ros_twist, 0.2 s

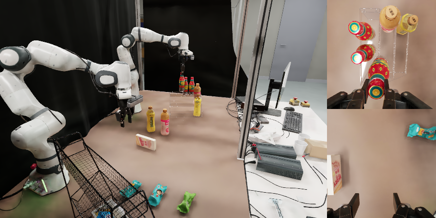R 304 -237 271, 0 -1 -100, -25 -97 1, 60. L 452 640 382, -1 1 -100, 30 -95 -2, 27. Camera 810 -1182 805, -26 88 -39, 96 28 0

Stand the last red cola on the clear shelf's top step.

right_twist: {linear: {x: 0.000, y: 0.000, z: 0.000}, angular: {x: 0.00, y: 0.00, z: 0.00}}
right_gripper: {position: 0.060}
left_twist: {linear: {x: -0.055, y: 0.112, z: -0.027}, angular: {x: -0.01, y: -0.01, z: -0.01}}
left_gripper: {position: 0.000}
